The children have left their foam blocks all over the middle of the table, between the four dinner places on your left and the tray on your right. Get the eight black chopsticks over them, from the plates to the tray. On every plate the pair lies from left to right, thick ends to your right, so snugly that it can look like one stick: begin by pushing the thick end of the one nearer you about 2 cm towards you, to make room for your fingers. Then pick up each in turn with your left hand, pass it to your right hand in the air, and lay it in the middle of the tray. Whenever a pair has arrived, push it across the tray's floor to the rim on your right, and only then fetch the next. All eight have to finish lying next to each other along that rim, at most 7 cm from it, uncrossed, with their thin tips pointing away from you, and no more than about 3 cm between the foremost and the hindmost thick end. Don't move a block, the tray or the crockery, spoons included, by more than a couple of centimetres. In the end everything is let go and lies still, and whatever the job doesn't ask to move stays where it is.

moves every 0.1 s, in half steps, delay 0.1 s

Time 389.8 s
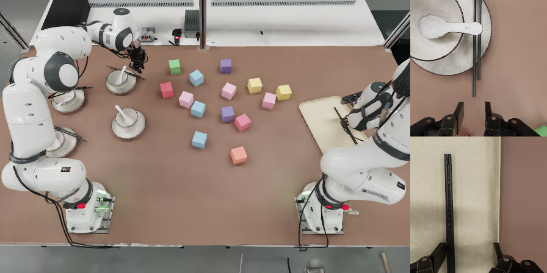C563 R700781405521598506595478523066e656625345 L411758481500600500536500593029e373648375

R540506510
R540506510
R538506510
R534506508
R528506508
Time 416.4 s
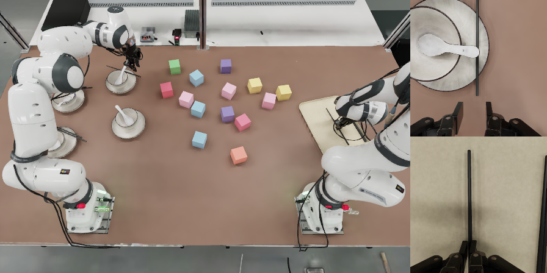C563 R680780399500600500597500525005e652620339 L403758485500600499538501593031e375649376

hold
hold
R500500500500500500518 L502516502
R500500500500500500518 L504532502
R500486500500500500518 L506562502
R500474500500500500509 L508580504
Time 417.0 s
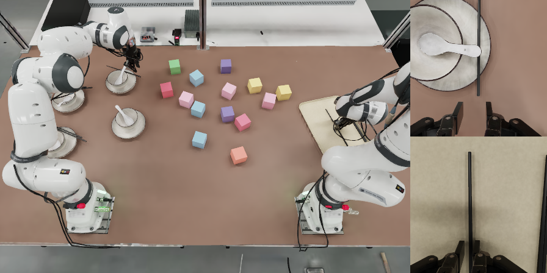C563 R680780399500600500597500525019e651620339 L403759484500600499537501593031e375649376

R500470500 L510582508
R498458500 L508580512
R496454498 L506568516
R492456498 L506554518
R490460498 L504542518
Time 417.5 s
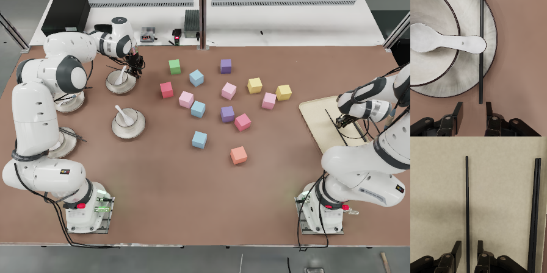C563 R681774399501600499597499525023e648618335 L404771482500600498537502593031e375653378

R492466498 L502532520
R492472498 L502528520
R494476500 L502526520
R494482500 L502524520
R494490502 L498522522
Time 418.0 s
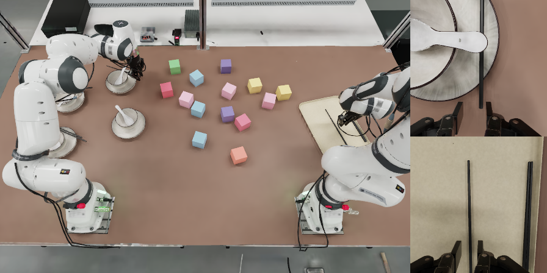C563 R681768399502600499597498524023e644615331 L404774482501600498537502593031e375655379

R494494502502498506500 L494520524
R494498502502498506500 L490518526504500502494
R494500502 L486518528504500502494
R496500502 L490516526504500502486
L492516526504500500492
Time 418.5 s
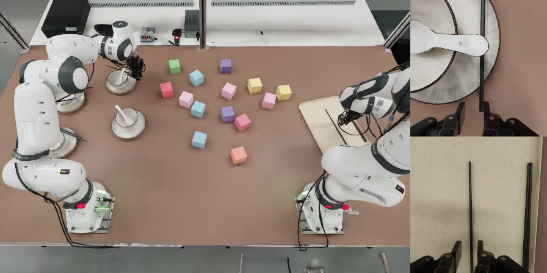C563 R681767399501600500597499524023e643615330 L403775482500600498537502593025e375655379

L496516524504500500493
L498516524
L498516522
L500516522
L500516520
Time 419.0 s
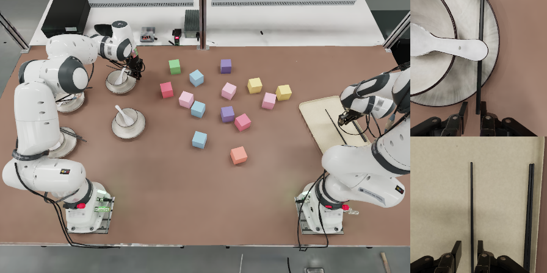C563 R680768399499600500597501525023e644615330 L403775483500600499537501593018e375655379

L500512516
L502508512
L504502506
L504496502
L502494498
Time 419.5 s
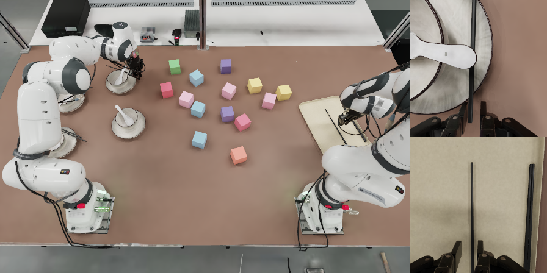C563 R680768399499600500597501525023e644615330 L403778486500600500536500593018e375658381

L500494496
L498496494
L496498494
L498498492
L498498492
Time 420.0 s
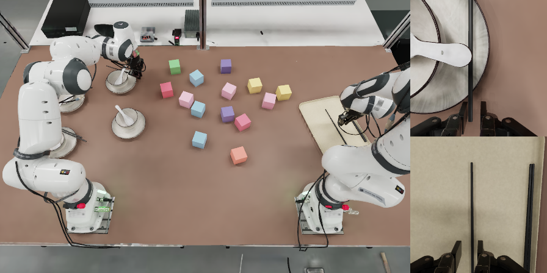C563 R680768399499600500597501525023e644615330 L403778486500600501537499593018e376658381

L500496492
L500496492
L500496492
L500496492
L500496492
L500496492
L500496494
L500496494
L500498496
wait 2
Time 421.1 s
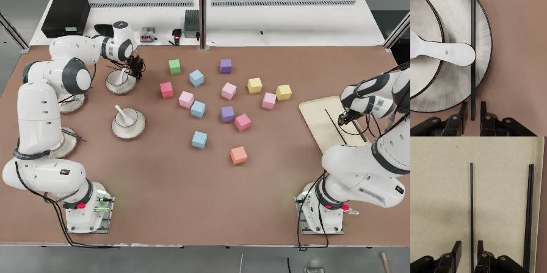C563 R680767399499600500597501525023e644615330 L403777485500600500537500593018e376658381

hold
hold
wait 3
R484490504498500500505 L502500502500500500482
R470480510498500502505 L502500502500500500482
R448462520498500502514 L502500502500500500483
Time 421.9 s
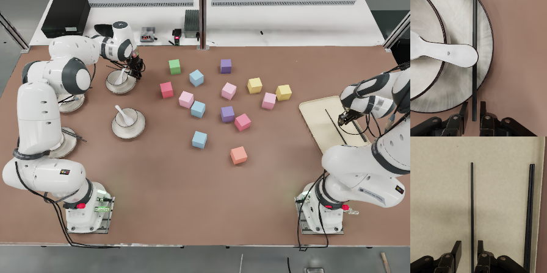C563 R680767399499600500597501525026e643615329 L402777485500600500537500593011e376657380

R430448528500500504509 L502498502500500500494
R436450524500500502508 L502498502500500500494
R432450524500502502508 L504488506500500500494
R430452522500504502507 L506478510
R438462520500504502508 L506474512
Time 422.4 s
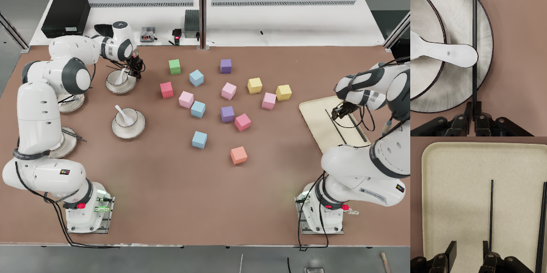C563 R669760404496600499596504527040e637613325 L402777485500600500537500593006e376657380

R432466524498506504500 L510466516
R426470528498506506500 L512462518
R436476526498506504500 L512466516
R430480530498506506505 L526464516
R424486532498508506505 L538460516
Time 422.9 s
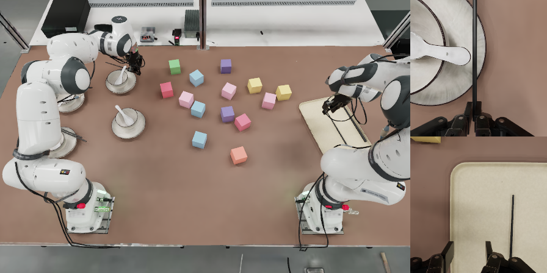C563 R655754408492600498596508526045e632612322 L403771487500600500537500593005e376656380

R432490528498508506500 L542464516
R434492528498508506500 L544448508
R436496528498508506500 L544436500
R434498530498508508500 L544422492500498502494
R450500524498508506500 L532436492
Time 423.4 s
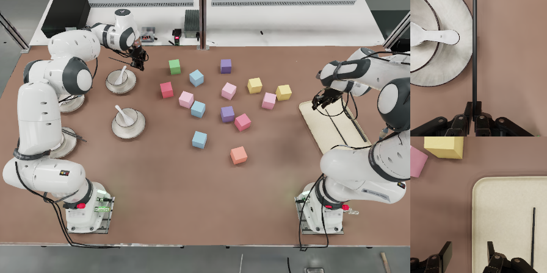C563 R642751413487599498596513524049e630612322 L410762488501600500539500592005e378655379

R448504526496508506500 L546450482504502500494
R444506530496508508500 L562468474506508500494
R434506536496508508500 L576480462506512498494
R448510532496508508500 L560490470506510500494
R446514534496508508500 L562494468508514500494
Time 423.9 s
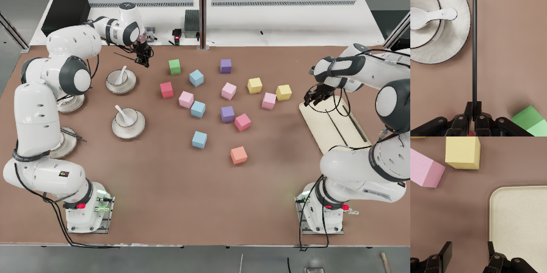C563 R632748416484599497596517522049e629612323 L421753484502600501544499590005e381650375

R444516534496508508500 L564498468510516498494
R436516538496508510500 L572500464512520498494
R446516534496508508500 L556502470512518498494
R444514534496508508500 L558500468512520498494
R440514536496508510500 L562498468512522498494
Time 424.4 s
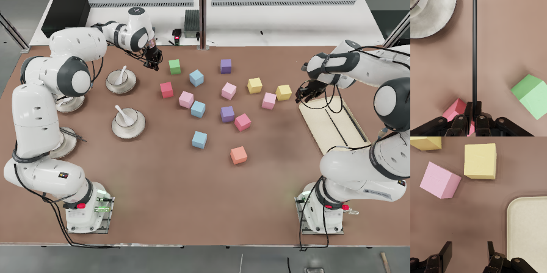C563 R622748420480598497596521520049e629613325 L435753478505600504553494585005e384646372

R434514540496510510500 L572498466512524498494
R446514534496508508500 L556498472512518500494
R444514536494508508500 L560498472512520500494
R440514536494508510500 L564498470512522500494
R432514540496510510500 L572498468514524498494
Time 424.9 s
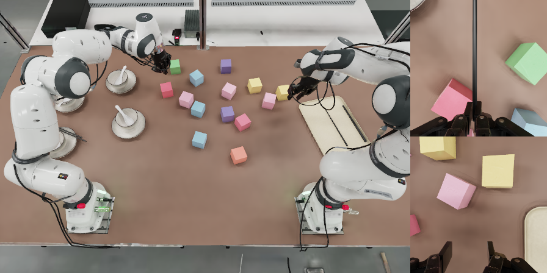C563 R612747424475597497595525517049e629614329 L448753471510599507563489577005e386643369

R446516536496508508500 L556498476512520500494
R444516536496508508500 L558500474512520498494
R440516538496508510500 L562498474514522498494
R432514540496510510500 L572498470514526498494
R444516536496508508500 L558498476512520500494
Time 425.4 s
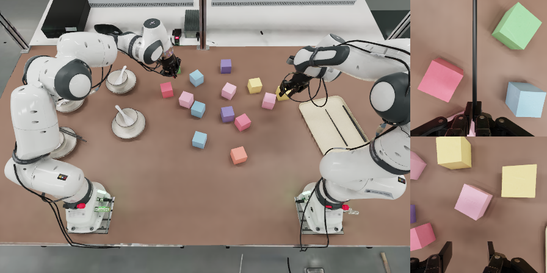C563 R601746428471596496594530515049e629615332 L461753465515598509572483568005e389642367

R442516538496508508500 L562498474512520498494
R440516540496510510500 L566498474514522496494
R434514542496510510500 L576498472514526496494
R446516538496510508500 L560498478512520498494
R444516540496508508500 L564500476512520496494
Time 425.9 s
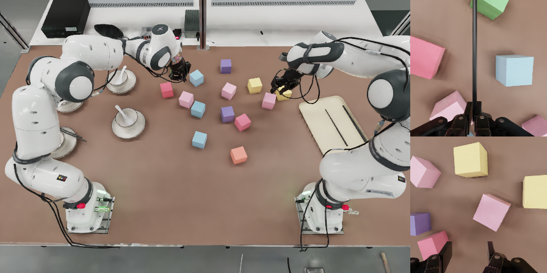C563 R590745432466594496593534513049e629616337 L474753458520597510579478557005e392642366

R440516542498510510500 L570500478512522496494
R432516544498510512500 L580502474512524494494
R444518540498510510500 L566504482512520496494
R442518542498510508500 L572508482512520494494
R440518546498510508500 L578512482510522492494
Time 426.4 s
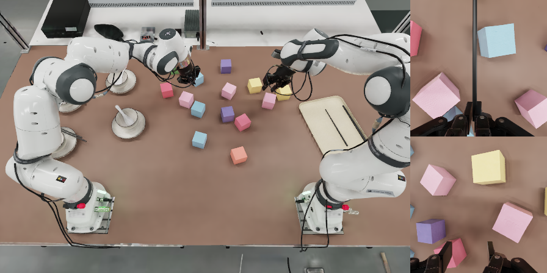C563 R580744436462592496592539511049e628618341 L487751451525596510585473545005e394642365

R430516550498510510500 L590514478510524490494
R442518544498510508500 L576514486510520492494
R442520546498510508500 L580514486510520492494
R440520546500512510500 L586510488510522492494
R432518550500512510500 L598508486510524490494
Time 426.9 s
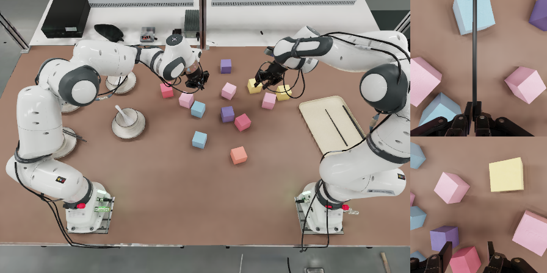C563 R570743440458591495590542509049e628621346 L498752444530595509589469533005e397643365

R444518544500510508500 L584508494508520490494
R440518544498510508500 L588510494508520490494
R438518546498512510500 L592512492508520490494
R432518550498512510500 L602510488508522488494
R444520546500510510500 L588510494508518490494
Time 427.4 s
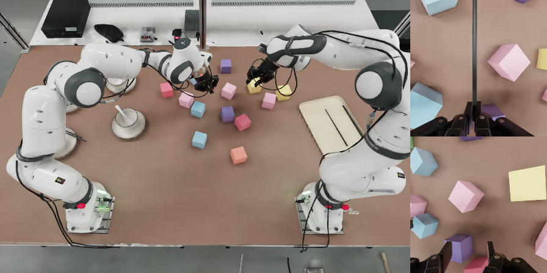C563 R559742444454589496588546507049e627623350 L511752437536593506591464520005e401647366

R438520548498510510500 L592510492506520488494
R434518550498512510500 L594510492506520488494
R428516552498512510500 L598510490506522488494
R422524552500512510500 L592510490506520488494
R426532550500512510500 L580512494504516490494
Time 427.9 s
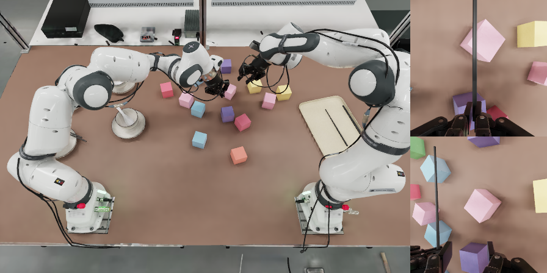C563 R548741448450586497586550505049e625627355 L526752431542591501591458508005e405652367

R436538546498512510500 L564512500504512494494
R450546538498510508500 L542510510504506496494
R464548534498510506500 L528508516
R472548530498510504500 L518506518
R480542528500510502500 L514506518
